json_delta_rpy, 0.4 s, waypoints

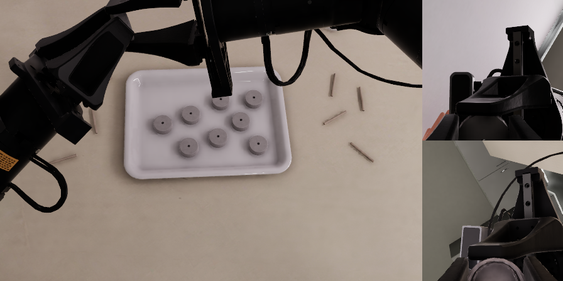R 277 74 353, -7 97 -22, -47 -23 -85, 28. L 268 90 355, 64 -67 38, -75 -44 50, 29. Camera 6 -1 696, 42 -1 -91, 4 -100 3

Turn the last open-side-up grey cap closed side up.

{"right": {"position": {"x": 0.8, "y": 0.0, "z": -0.7}, "rotation": {"roll": 0.0, "pitch": -0.1, "yaw": -0.5}, "grip": 0.44}, "left": {"position": {"x": 0.1, "y": -2.0, "z": -2.0}, "rotation": {"roll": 1.0, "pitch": 0.9, "yaw": -0.1}, "grip": 0.21}}
